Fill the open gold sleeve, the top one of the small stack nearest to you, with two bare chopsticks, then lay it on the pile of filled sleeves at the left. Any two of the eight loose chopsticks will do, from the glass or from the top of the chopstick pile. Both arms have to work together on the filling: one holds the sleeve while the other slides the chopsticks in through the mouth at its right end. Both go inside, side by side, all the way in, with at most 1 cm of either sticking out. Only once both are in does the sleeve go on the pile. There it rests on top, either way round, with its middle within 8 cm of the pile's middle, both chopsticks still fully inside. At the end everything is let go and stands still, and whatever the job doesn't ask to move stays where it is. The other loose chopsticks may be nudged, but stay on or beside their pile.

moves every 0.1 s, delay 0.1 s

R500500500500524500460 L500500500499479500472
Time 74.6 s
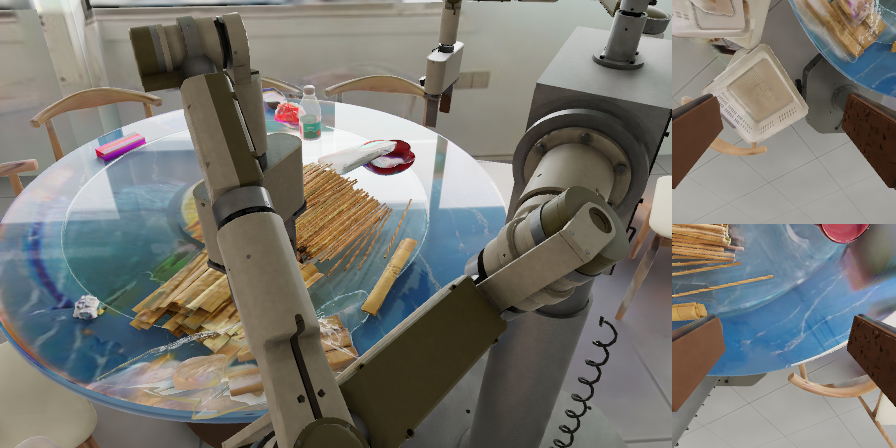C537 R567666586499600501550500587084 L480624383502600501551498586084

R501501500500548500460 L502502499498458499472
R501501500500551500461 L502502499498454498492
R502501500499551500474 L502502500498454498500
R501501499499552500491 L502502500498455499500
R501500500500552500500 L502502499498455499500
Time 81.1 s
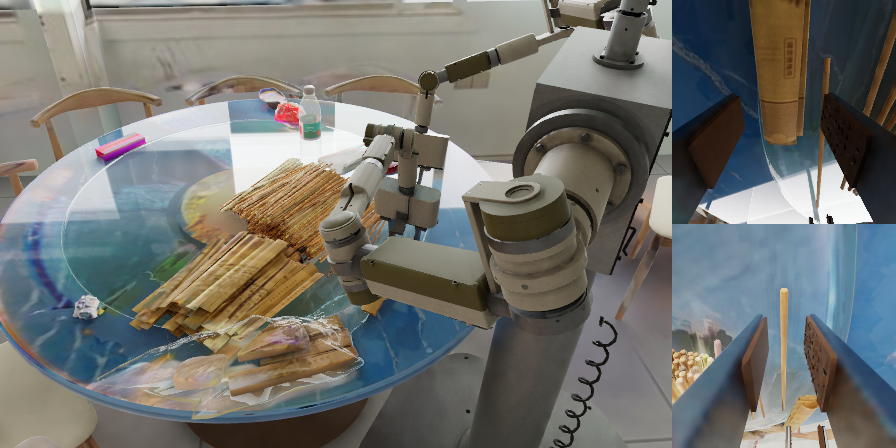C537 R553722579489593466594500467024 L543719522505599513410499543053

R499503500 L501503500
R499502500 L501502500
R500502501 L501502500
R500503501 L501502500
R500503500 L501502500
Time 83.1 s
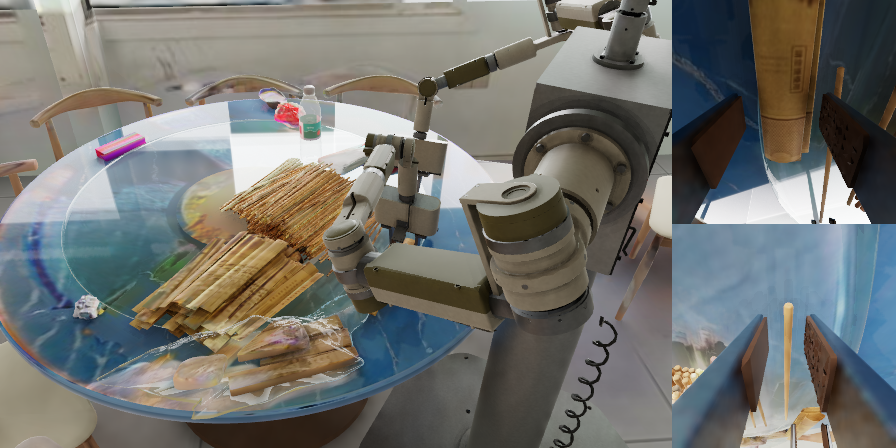C537 R553727580488593466594500466024 L544724521506599513409499542051

R500503500 L500502500
R500502500 L500502500
R500500500 L500500500
L500500500
hold
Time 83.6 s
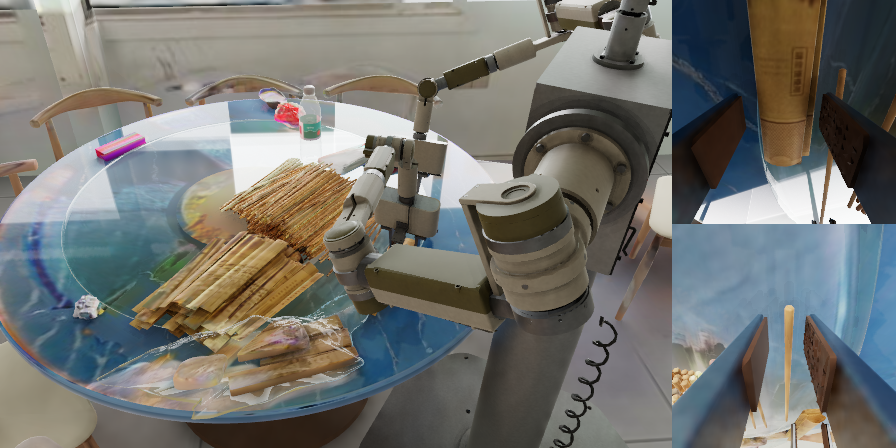C537 R552727580488593466594500466023 L544725521506599513409499542051

R501499500
R501498500
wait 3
R500500500500500500495 L500501500500500500495
R500500500500500500495 L500502500500500500495
R500500500500500500493 L500502500500500500494
R500500500500500500493 L500502500500500500495
R500500500500500500493 L500501500500500500493
R500500500500500500494 L500501500500500500493
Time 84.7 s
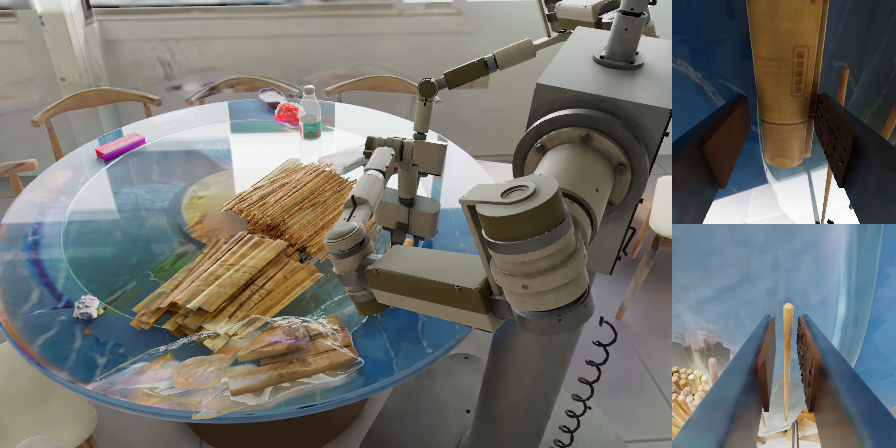C537 R553727579488593466594500466012 L544726521506599513409500542042

R500500500500500500495 L500500500500500500493
R500500500500500500495 L500500500500500500493
L500500500500500500493
L500500500500500500493
L500500500500500500493
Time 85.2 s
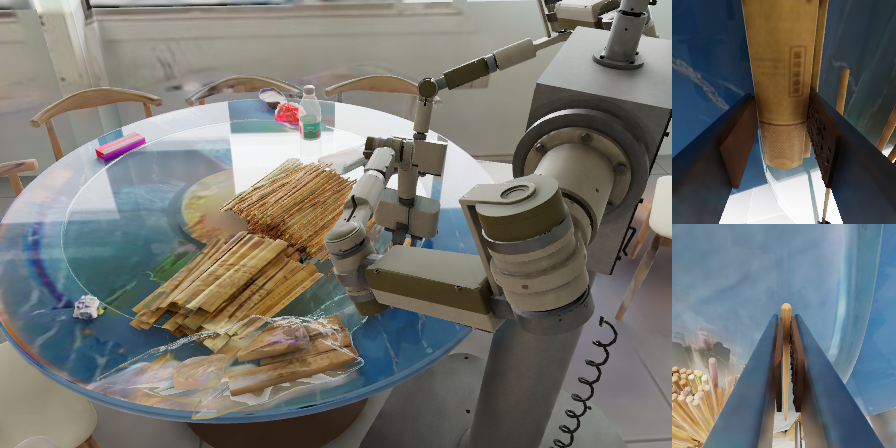C537 R553727579488593466594500466004 L544726521506599513409500542033

R500500500500500500506 L500500500500500500495
L500500500500500500495
L500500500500500500506
hold
hold
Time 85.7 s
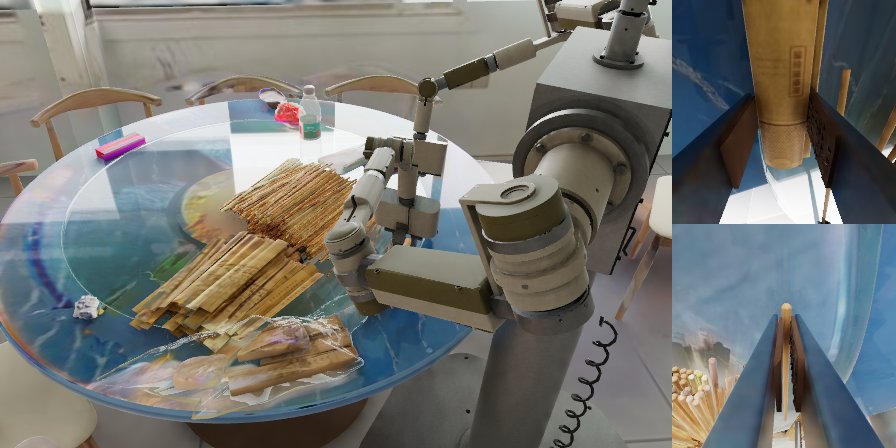C537 R553727579488593466594500466004 L544726521506599513409500542033

hold
R502485500500501500500 L494490490
R503471499500502500500 L487481480
R501478501 L486484483
R500489502500502500500 L490490489
R501493501 L493492491500501500500
